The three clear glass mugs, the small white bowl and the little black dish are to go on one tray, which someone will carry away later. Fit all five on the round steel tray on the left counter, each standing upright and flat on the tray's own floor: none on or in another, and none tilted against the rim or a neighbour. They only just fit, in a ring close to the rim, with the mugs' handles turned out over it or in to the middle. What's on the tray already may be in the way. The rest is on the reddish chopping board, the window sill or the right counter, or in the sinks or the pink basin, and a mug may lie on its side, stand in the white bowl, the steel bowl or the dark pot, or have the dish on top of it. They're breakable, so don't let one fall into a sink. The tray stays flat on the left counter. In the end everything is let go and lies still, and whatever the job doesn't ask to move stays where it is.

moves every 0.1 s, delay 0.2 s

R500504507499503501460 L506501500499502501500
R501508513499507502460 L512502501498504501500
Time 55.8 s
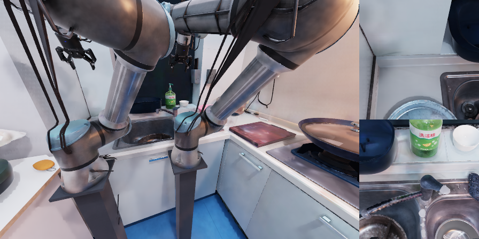C521 R501494457487588547597501524087 L367493425487587548597501525088

R502518531497516505460 L529504500494509503500
R503528547496525508490 L544505500492514504500
R504538564495533511460 L562505494488520507500
R504545577494540513475 L576503488486524509500
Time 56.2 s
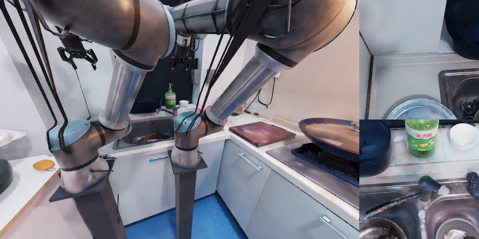C521 R502496460488588547598503519066 L370494425488588546598502522088

R505549582494542514487 L582498478485527512500
R505550584493543514487 L584494469485528514500
R506550585493544515500 L579489459487528516500
R506550585493546515500 L574485450489527516500
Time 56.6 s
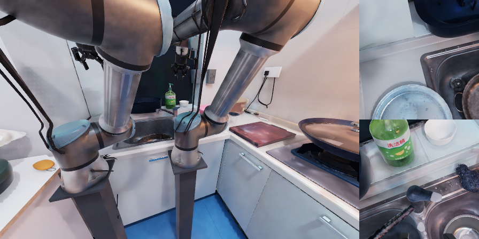C521 R503506477494589545598513488034 L386495422489592539599510503088

R506551587493547515500 L565480441492525517500
R506552588493548515500 L557477434493523517500
R506552587493548515500 L547474426496521517500
R506551586493548515500 L540472421497519516500
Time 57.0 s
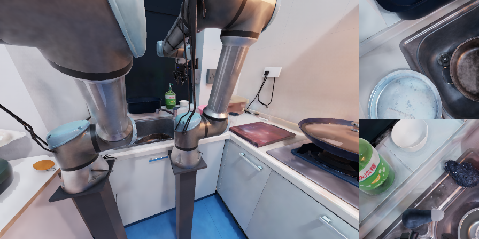C521 R504518498499591541584523452034 L405492411485593533595523479088

R505551586493547515500 L531471414499516515500
R505551586493545515500 L524471408501514515500
R505552587493545515500 L516473401502512514500
R505553588493545515500 L510475396504510513500
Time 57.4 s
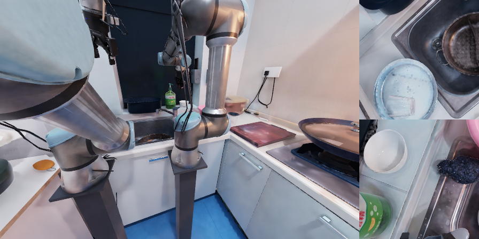C521 R506530518502593536555529422034 L415485392478592533587534464088

R505550581494542514500 L504480391505508512500
R505546574494539512500 L501484387506506511500
R504537559495531510500 L499491393506504509500
R503528545496524508500 L497496400506503507500
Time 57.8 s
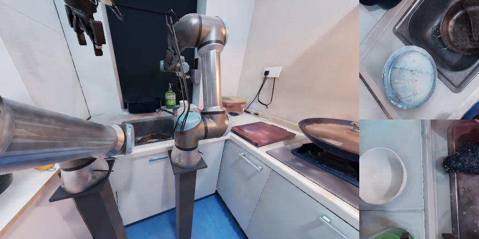C521 R507542539503595530519529406034 L417479367471588538579545457088

R502519530498515505500 L497500421505502505500
R502511518499509503500 L498502439504501504500
R501506510499505501500 L498502460503500503500
R501503505 L499502476
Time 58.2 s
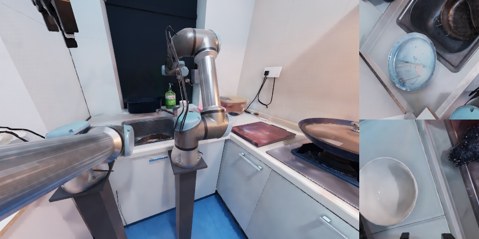C521 R508549551502596526496526404034 L416478344466584543574552458088

R501502502 L499501487
R501501501 L500500494
L500500497
hold
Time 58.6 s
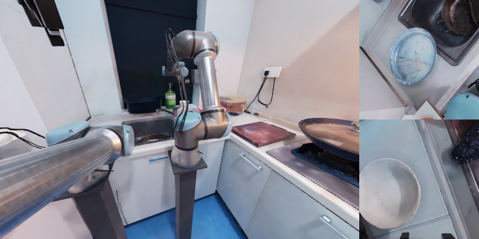C521 R509550553502597526493526404034 L416478337465582545574554459088

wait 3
R505507502
R509512504
R518526509
R526539512
R528547514
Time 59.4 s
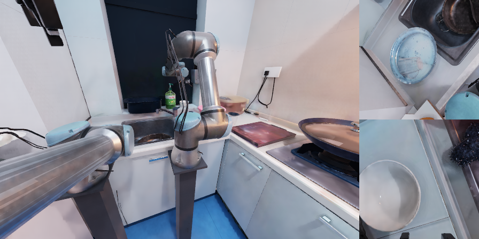C521 R510552553502597526493526404034 L416478336465582545573554459088

R529551515
R522550514
R515547512
R509539510
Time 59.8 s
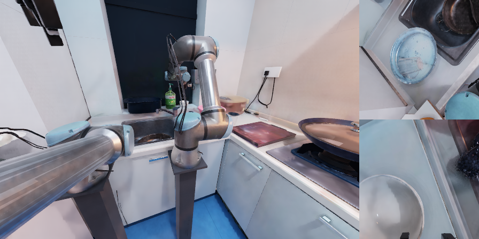C521 R516562556502597526493526404034 L416478336465582545573554459088

R504532507
R502522505500500500466
R501514502500500500466
R500508501500500500466
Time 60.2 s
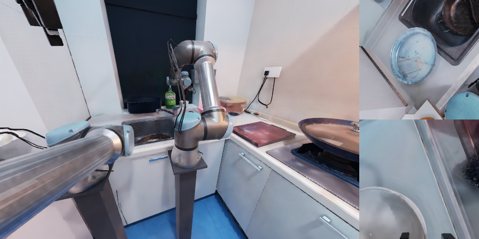C521 R519571559502597526493526404034 L416478336465582545573554459088

R500504500
R500502500500500501480
R500501499500500500492
R500501499500500500493
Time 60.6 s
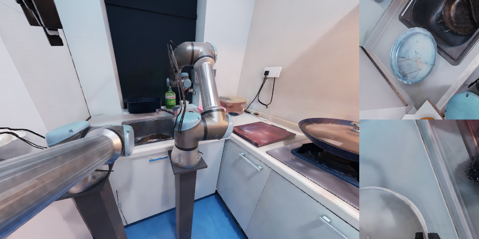C521 R519574560502597526493526404007 L416478336465582545573554459088

R500502499500500500493
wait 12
R500494497
R501486496
R502476490
R503465485
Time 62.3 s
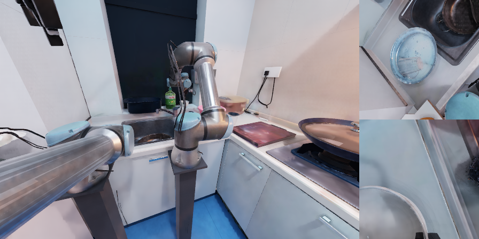C521 R519574560502597526493526404007 L416478336465582545573554459088

R505455468
R507449452
R507444437
R505440427
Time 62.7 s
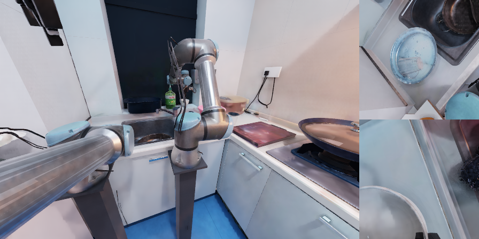C521 R520567556502597526493526404007 L416478336465582545573554459088

R494441426500495500493
R482444427500491500493
R462452431500486500493
R444460434500483500493
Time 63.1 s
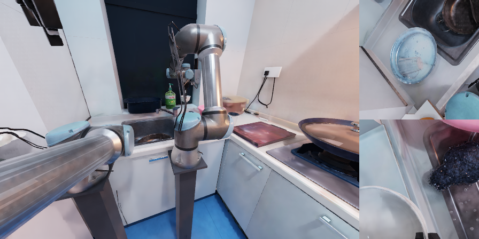C521 R520553540502597526494526404007 L416478336465582545573554459088

R428471435500477500493
R418479435500473500493
R412487434500470500493
R409492433500470500493
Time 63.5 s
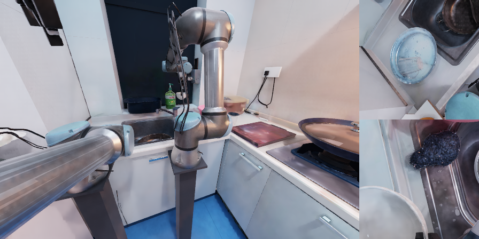C521 R508543524499597525507525404007 L416478336465582545573554459088

R408495433500470500493
R408497432500470500493
R408498432500471500493
R408498432500471500493
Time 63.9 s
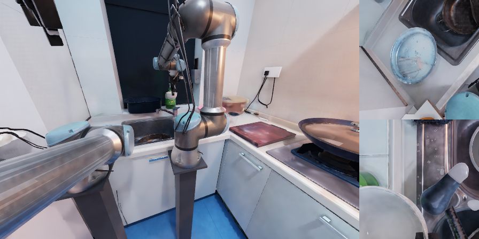C521 R486541509493597524530525408007 L416478336465582545573554459088

R407499432500471500493
R407499432500471500493
R407500432500471500493
R407500432500471500493
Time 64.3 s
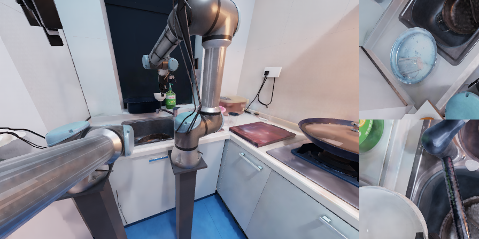C521 R463541494487597522552525418007 L416478336465582545573554459088

R408503432500471500493
R408505432500471500493
R409510432500471500493
R409514433500471500493
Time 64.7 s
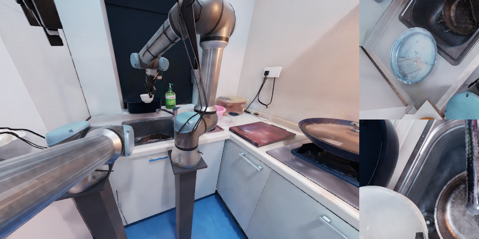C521 R440541479483597518570525433007 L416478336465582545573554459088

R409521433500471500493
R410526434500471500493
R411530434500470500493
R412533434500470500493
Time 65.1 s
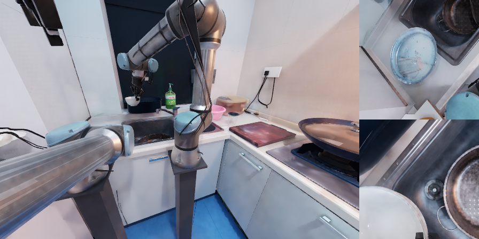C521 R417544464479597513584525451007 L416478336465582545573554459088

R417534438500471500493
R421535442500472500493
R438539454500479500493
R454543465500485500493
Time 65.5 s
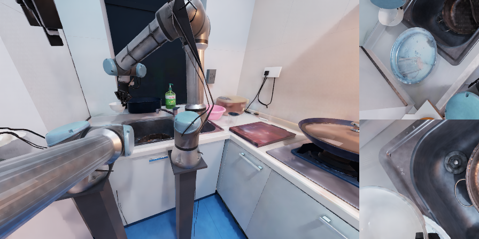C521 R396552449477597508593524473007 L416478336465582545573554459088

R471541478500492500493
R483538487500496500493
R492528492
R496518496
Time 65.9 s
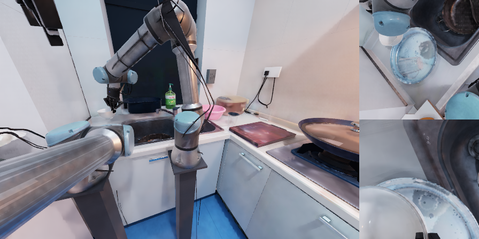C521 R383561441476597504596524487007 L416478336465582545573554459088

R498510497
R499505498
R500502499
hold
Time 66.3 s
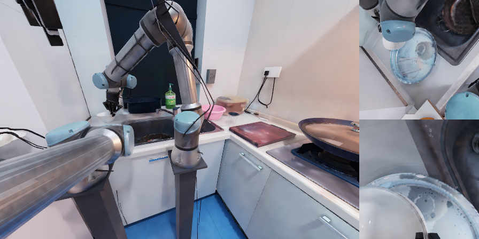C521 R382567440476597504596524488007 L416478336465582545573554459088

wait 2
R500506502
R500513505499499499493
R499524508
R499534511
R499538509
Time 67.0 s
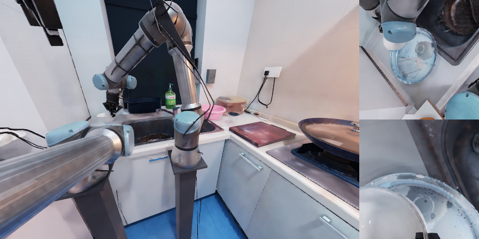C521 R382568440477597504596524488007 L416478336465582545573554459088

R500540506
R500536504
R501532502
R501526501
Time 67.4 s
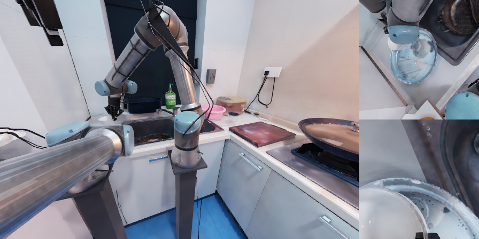C521 R381578442477597503597523488007 L416478336465582545573554459088

R500521500
R500515500
R500509500
R500505500499500500514
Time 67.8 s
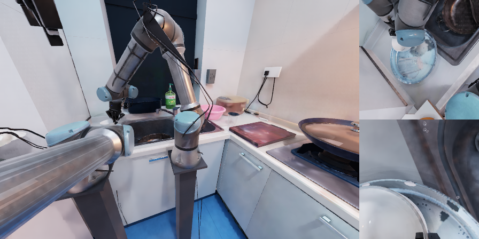C521 R382583442477597503597523488007 L416478336465582545573554459088

R500502500499500500511
R500501500499500500511
R500500500499500500511
hold
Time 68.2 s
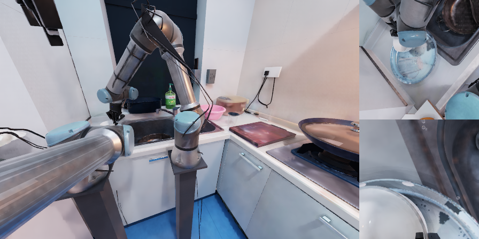C521 R382585442477597503597523488011 L416478336465582545573554459088

hold
hold
hold
hold
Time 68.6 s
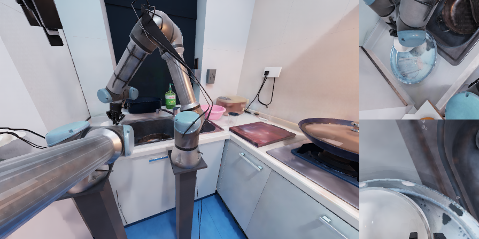C521 R382585442477597502597523488018 L416478336465582545573554459088

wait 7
R502492500
R504484500
R503474497499501498539
R500465495498501496539
R487463484492502488539
R473462474486503482539
R461463464481504475525
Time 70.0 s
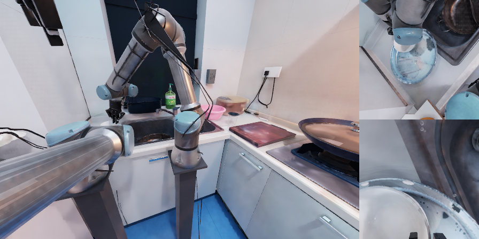C521 R382580442479598501597521487025 L416478336465582545573554459088

R454464458477504470511
R451465455475505467500
R450464454475505466500
R451466455476505467500
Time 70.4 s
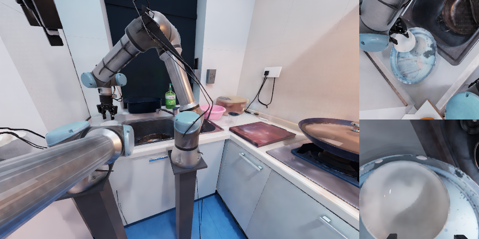C521 R372571434500599484598497483057 L416478336465582545573554459088

R452467456477505469500
R461473463481504474500
R469478470485503479500
R480486480490502486500
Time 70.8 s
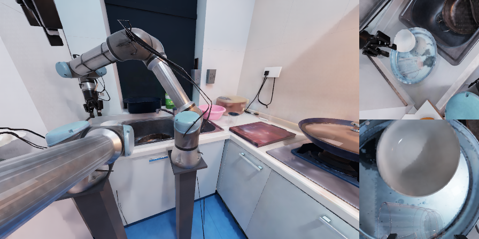C521 R361564425522591466594471482057 L416478336465582545573554459088

R488491487494501492500
R494496493497501496500
R497498496
R498499497
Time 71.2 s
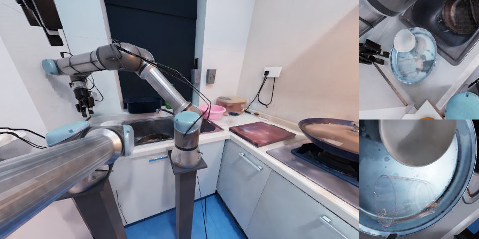C521 R355559420533584456589457484057 L416478336465582545573554459088

R499500498
R499500498
hold
hold
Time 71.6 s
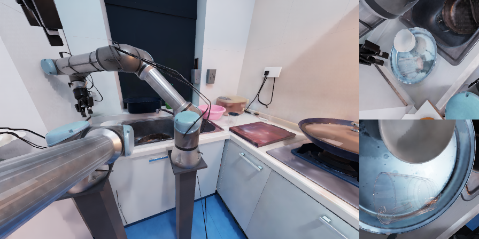C521 R354559419533583456588456484057 L416478336465582545573554459088

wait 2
R501508501
R502515503
R504531507
R507545512
R510551509
R512553504
R514549497
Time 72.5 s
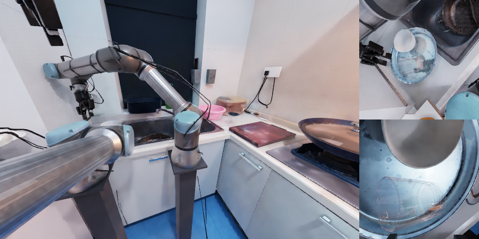C521 R355565420533583456588456484057 L416478336465582545573554459088

R515545491
R514536489
R511527489
R508517491500500501460
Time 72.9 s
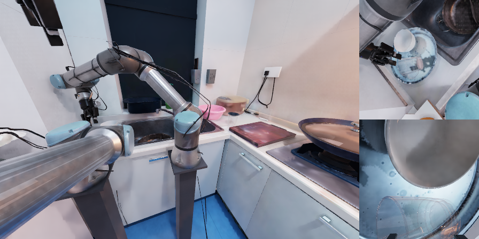C521 R358578420534583455588455484057 L416478336465582545573554459088

R505511494500500501460
R505502497500500501460
R505496499
R508490499500500501460
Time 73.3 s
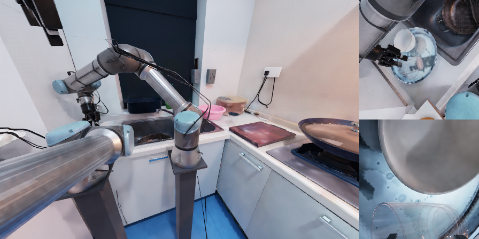C521 R360583418534583455588456484050 L416478336465582545573554459088

R510484500500500501463
R514480500500500501464
R515479500500500501466
R517480500500500500470
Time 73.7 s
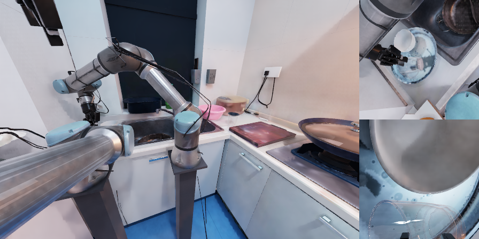C521 R361582417533583455588456484031 L416478336465582545573554459088

R518482499500500500475
R519485498500500500479
R520487498500500500484
R521489497500500500492
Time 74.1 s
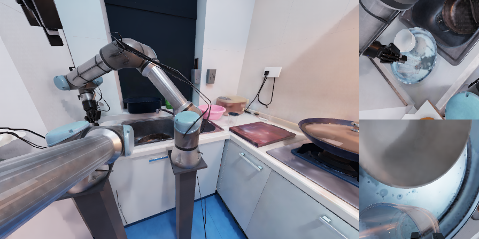C521 R365577417533583455588456484012 L416478336465582545573554459088

R521491496500500501492
R516493497500500501492
R511495498
R507497500
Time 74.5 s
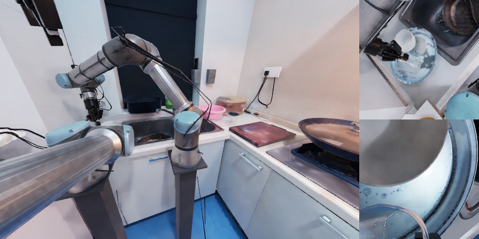C521 R370575415533583455588456484008 L416478336465582545573554459088

R504497501
R502498501
R501498501
R501498501
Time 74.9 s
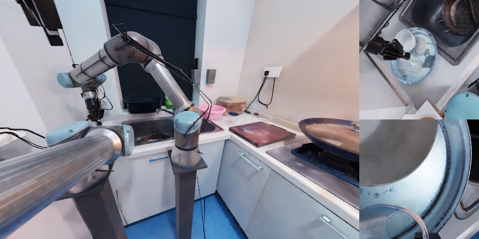C521 R372574415533583455589456484008 L416478336465582545573554459088

R501498501
R501498501
R501498501
R500498501
R500498501
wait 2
R501495501
R502491500
R501482499501501500492
R499474498
R495477496508505504492
R491482493514509508492
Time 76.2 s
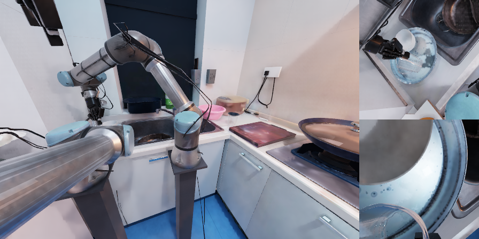C521 R372572415533583455589457484008 L416478336465582545573554459088

R485490488523515513492
R481497484529520517492
R478500482533523520492
R477502480535525522492
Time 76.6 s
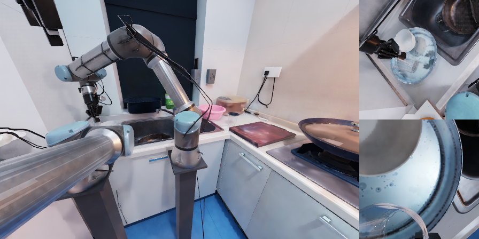C521 R370568414525589463589464474008 L416478336465582545573554459088

R478502481533524521492
R479502482531522520492
R483501486525518516492
R487500488519514513492
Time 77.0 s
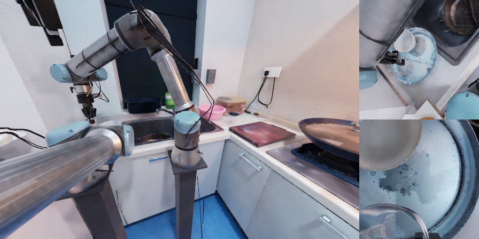C521 R365568410505599487586489449008 L416478336465582545573554459088

R491500492512509508492
R495500495507506505492
R497500497504503503492
R498500498
